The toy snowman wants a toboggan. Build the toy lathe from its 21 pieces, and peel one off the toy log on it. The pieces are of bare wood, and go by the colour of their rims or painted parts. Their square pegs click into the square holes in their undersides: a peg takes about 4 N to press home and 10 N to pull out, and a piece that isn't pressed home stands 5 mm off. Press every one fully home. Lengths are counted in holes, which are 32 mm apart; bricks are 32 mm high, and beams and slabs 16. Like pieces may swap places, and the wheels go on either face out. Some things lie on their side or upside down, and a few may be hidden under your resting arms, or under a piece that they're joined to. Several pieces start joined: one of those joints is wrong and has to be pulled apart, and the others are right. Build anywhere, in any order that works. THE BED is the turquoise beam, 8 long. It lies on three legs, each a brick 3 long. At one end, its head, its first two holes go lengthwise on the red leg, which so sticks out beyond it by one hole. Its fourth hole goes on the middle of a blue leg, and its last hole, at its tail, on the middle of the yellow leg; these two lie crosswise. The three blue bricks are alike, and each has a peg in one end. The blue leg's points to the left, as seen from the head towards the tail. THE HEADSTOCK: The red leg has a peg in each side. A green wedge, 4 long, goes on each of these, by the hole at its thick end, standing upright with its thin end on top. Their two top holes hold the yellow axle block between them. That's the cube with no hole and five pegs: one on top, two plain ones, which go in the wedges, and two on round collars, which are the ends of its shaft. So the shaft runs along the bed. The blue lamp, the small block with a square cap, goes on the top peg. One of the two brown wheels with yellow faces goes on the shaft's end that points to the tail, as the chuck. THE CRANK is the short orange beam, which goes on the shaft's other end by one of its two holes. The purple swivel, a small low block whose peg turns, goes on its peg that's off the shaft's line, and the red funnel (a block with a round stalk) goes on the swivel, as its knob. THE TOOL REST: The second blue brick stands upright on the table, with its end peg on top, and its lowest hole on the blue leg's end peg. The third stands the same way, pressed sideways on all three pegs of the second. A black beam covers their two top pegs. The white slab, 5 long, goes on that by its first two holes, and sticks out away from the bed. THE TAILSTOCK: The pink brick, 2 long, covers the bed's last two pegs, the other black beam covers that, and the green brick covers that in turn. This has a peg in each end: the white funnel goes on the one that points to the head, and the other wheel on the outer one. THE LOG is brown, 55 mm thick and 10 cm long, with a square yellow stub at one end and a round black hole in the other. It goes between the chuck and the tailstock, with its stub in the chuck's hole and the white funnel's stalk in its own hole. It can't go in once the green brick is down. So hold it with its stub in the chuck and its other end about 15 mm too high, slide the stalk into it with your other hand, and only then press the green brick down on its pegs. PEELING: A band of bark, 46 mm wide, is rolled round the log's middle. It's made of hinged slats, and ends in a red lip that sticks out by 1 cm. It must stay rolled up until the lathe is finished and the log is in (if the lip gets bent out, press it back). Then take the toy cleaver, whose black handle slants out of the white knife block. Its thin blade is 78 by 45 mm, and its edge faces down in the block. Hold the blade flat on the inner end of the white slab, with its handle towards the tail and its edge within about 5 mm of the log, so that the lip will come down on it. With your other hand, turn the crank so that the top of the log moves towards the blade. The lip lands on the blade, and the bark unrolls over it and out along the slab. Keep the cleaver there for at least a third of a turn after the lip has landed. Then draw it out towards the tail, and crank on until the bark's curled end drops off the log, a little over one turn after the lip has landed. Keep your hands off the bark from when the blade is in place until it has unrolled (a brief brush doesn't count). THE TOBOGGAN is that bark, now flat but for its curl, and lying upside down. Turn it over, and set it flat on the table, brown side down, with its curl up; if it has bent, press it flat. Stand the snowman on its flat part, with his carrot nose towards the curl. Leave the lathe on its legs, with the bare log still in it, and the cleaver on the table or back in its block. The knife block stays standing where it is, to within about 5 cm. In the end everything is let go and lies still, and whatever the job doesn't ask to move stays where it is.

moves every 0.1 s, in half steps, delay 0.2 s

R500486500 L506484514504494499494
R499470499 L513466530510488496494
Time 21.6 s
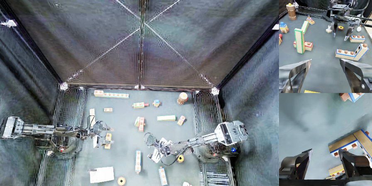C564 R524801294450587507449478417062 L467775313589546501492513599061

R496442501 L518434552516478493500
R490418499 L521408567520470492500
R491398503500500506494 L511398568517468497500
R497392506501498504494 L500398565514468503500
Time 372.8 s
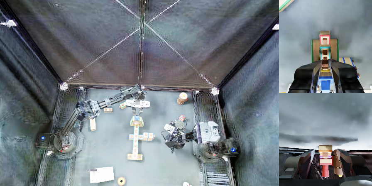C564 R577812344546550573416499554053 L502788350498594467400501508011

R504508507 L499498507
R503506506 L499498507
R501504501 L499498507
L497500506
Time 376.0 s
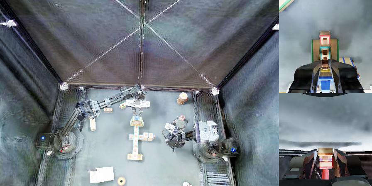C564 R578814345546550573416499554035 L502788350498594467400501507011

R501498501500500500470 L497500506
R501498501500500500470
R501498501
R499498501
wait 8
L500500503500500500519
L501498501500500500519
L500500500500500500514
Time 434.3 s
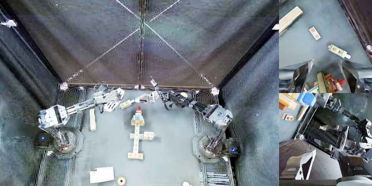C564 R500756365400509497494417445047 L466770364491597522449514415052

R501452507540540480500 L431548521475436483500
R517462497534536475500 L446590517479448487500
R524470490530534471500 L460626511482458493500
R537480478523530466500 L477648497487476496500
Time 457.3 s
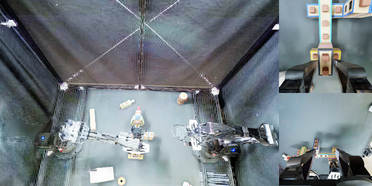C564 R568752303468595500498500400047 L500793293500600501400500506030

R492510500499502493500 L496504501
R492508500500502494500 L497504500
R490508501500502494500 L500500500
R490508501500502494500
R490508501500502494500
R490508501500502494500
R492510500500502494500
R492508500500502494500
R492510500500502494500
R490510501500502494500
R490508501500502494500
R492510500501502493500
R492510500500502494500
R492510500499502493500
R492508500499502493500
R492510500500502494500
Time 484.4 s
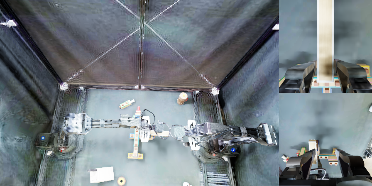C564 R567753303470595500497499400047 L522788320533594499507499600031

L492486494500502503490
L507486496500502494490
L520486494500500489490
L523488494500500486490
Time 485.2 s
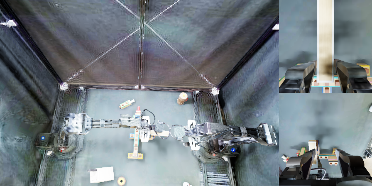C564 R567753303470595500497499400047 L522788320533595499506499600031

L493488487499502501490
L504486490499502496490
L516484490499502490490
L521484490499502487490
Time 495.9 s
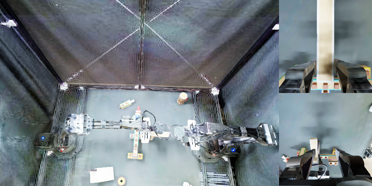C564 R567753303470595500497499400047 L522791319532595499506499600031

L504480499
L507478499499500493500
L507476499499500493500
L507474499499500493500
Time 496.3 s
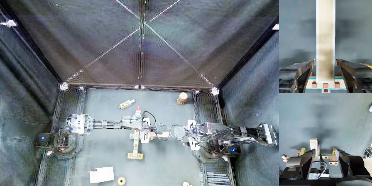C564 R567753303470595500497499400047 L521793319529596500506499600047

R499500510500502500514 L503460497499500493500
R497500520500502497514 L497446500499500493500
R497500540500500497508 L489420500499500493500
R494498554 L484390501499500490500
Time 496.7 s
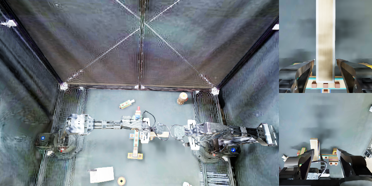C564 R567753304470595501497500400056 L521793319528596499506499600047

R494498568 L483354500499500487500
R492498572499504501500 L482334501500500486500
R482504582500508511500 L470348541501490490500
R473510589500512517500 L458374583501480496500
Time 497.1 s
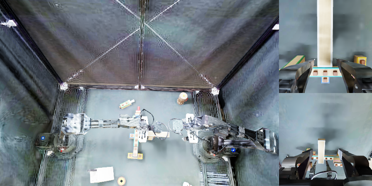C564 R566754314472596501498500400060 L516783319525597499506499600047

R451520596504522530500 L447416626500470503500
R437536596505530537500 L442442644500466503500
R434540590508534540500 L435458642500466506500
R439538586508536540500 L431462632500466506500
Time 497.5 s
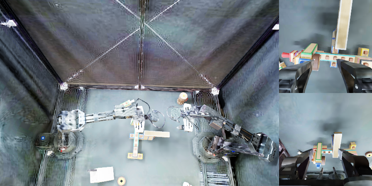C564 R560756331460591506488502401060 L508772334519598502495499600047

R453534586508538540500 L421466623499468507500
R464532589510542538500 L416466620499466507500
R480528596512544538500 L409480615497466508500
R491524596514544537500 L406494610496466510500
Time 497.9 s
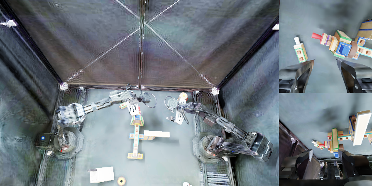C564 R550762346443579522467503406060 L494773358508600503474499596047

R511522599517548534500 L427540580497474506500
R523520598518550533500 L449582556497482503500
R542518596520552528500 L477614525500492500500
R556516594521552527500 L493620504
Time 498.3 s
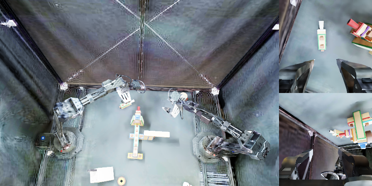C564 R549766364436562546442501418060 L478779376499600501455499589047

R572514587525552523500 L500590497
R586512581527552521500 L503558497
R603510573527558519500 L507526499
R614506564528558517500 L507514499
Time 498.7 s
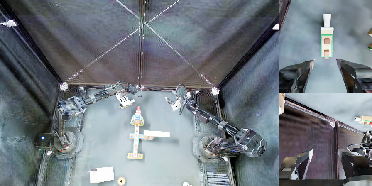C564 R558769380446544572420500440060 L475800377498600500453499588047

R610514540527554513500 L508500500
R605524521523548511500 L507492499
R576544484517538509500 L508484500
R557564458510530507500 L508484500
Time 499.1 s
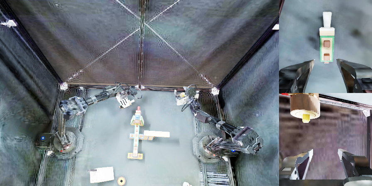C564 R576771390471526592405498470060 L475805377498600500453499588047

R527574431506516503500 L508484500
R515574418503508500500 L508484500
R512556424504502496500 L508484500
R516540434504498493500 L510482501
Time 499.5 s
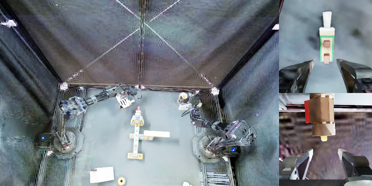C564 R585781383486520597401495487060 L475805377498600500453499588047

R520526449506498494500 L510482501
R520516458506498494500 L508484500
R514508475504498496500 L510484499
R510504485 L508484500
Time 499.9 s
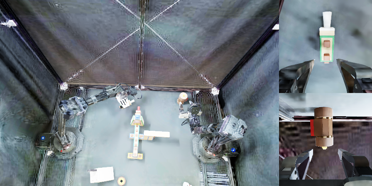C564 R586788373486517598401498486060 L475805377498600500453499588047

R510504493 L508484500
R510504493 L508484500
R507502493 L508484500
R507502493 L508484500
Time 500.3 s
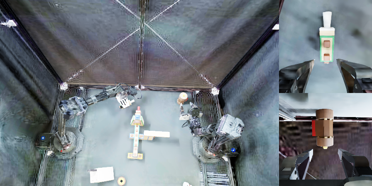C564 R587789371486516598401499486060 L475805377498600500453499588047

R507502493 L508484500
R506502494 L508484500
R506502494 L508484500
R506502494 L508484500
R507502493 L507484501
R507502493 L507484501
R507502493 L507484501
R506502494 L507484501
R506502494 L507484501
R506502494 L507488501
R506502494 L504492501
R506502494 L503494500
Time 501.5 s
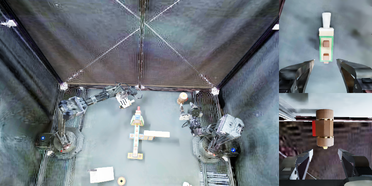C564 R587789371486516598401499486060 L475804377499600501453499588047

R506502494 L503494503
R506502494 L503496503
R504502496 L503496503
R504500496 L503496503
R504500496 L503496503
R504500496 L503496503
R504500496
R504502496
R504500496
R504502496 L500508500
R504500496 L500518500
R504502496 L499526501
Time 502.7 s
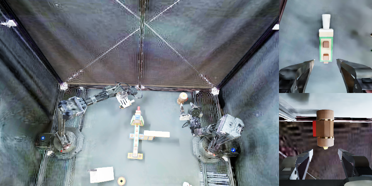C564 R587789371486516598401499486060 L476803377500600501453499588047

R504502496 L496534499
R504500496 L492538494
R504502496 L490542493494500506500
R504500496 L487546493496500507500
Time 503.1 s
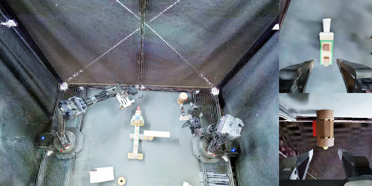C564 R587789371486516598401499486060 L477803378503600503453498588047

R504502496 L486546491496500507500
R504500496 L486546491496500507500
R503500497 L487544493496500507500
R503500497 L487540493496500507500
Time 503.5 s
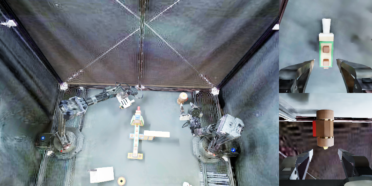C564 R587789371486516598401499486060 L477806378503600503453499588047

R503500497 L487534493496500507500
R504502496 L486530491496500507500
R504502496 L486530491496500507500
R504502496 L486530491496500507500
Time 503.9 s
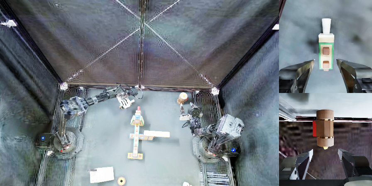C564 R588789371486516598401499486060 L478808378503600503453499588047

R504502496 L486530491496500507500
R504502496 L487530493496500507500
L486530491496500507500
L486528491496500507500
L486528491496500507500
L486528491496500507500
L486530491496500507500
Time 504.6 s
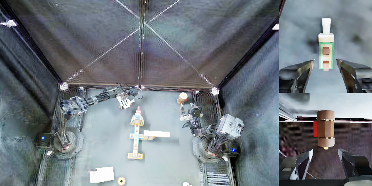C564 R588789371486516598401499486060 L478808378503600503453499588047

L487528493496500507500
L486528491496500507500
L486528491496500507500
L487528493496500507500
L487528493496500507500
L486528491496500507500
L487528490496500507500
L486528491496500507500
L486528491496500507500
L486528491496500507500
L486528491496500507500
L487528493496500507500
L490522493
L494512494
L494510497
L494510497
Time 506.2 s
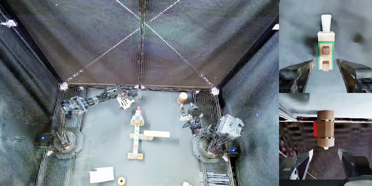C564 R588789371486516598401499486060 L477810378501600502453499588047

L494510497
L494510497
L494510497
L494510497
L494510497
L496508499
L496506499
hold
L499502499500500500460
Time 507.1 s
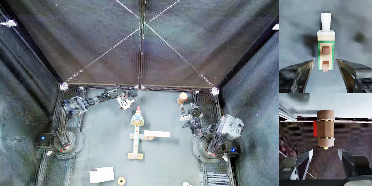C564 R588789371486516598401499486060 L476811377500600501453499589047

L500502500500500500460
L500500500500500500467
L501498501500500500470
L500500500500500500470
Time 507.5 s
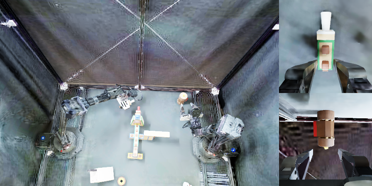C564 R588789371486516598401499486060 L476811377500600501453499589031

L501500501500500500470
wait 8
R500500506
R499502510
R497504520
R497506528
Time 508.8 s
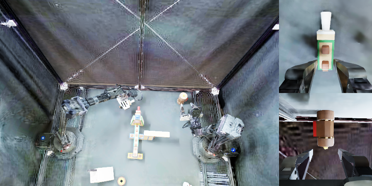C564 R588789371485516598401500485060 L476811377499600501453499589031

R496504532
R494504531
R493504524
R494502523
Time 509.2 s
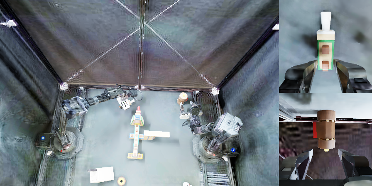C564 R588790374486517598401500485060 L476811377499600501453499589031

R494502523
R496502521
R496502518
R496502518
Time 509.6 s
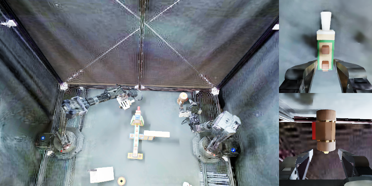C564 R587791377485517598401500485060 L476811377499600501453499589031

R497500514
R499500510
R499500507
R499498507
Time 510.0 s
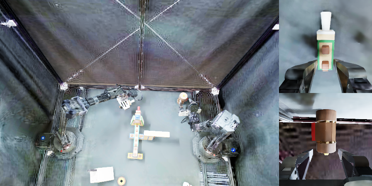C564 R587791379485517597401500485060 L476811377499600501453499589031

R499498507
R497498506
R499498507
R499498507
R499498507
R499498507
R499498507
R499498507
R500500506
R500498506
R499498507
R499498507
R499498507
R499498507
R500498506
R499498504
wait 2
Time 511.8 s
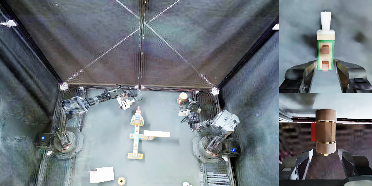C564 R587791380485517598401500485060 L476811377499600501453499589031

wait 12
R500502506
R499502510
R499504513
R497506514
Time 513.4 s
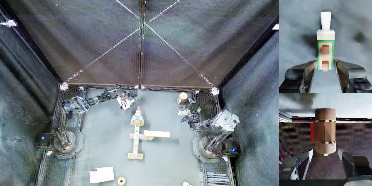C564 R586791381486516598401499486060 L476811377499600501453499589031

R497508514
R499506513
R497504511
R497506514
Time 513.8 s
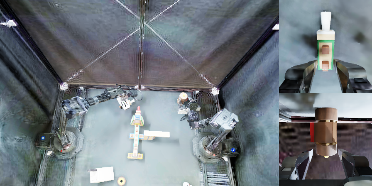C564 R586791383486516598401500486060 L476811377499600501453499589031

R496506516
R499506513
R496506513
R497506514
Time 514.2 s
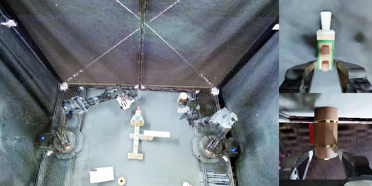C564 R586792386486516598401500486060 L476811377499600501453499589031

R497506511
R497506511
R494506511
R499504507
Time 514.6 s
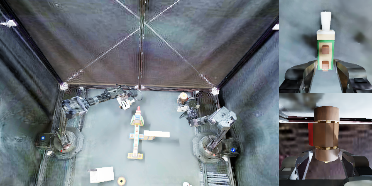C564 R586792388486516598401500486060 L476811377499600501453499589031

R500502503
hold
hold
hold
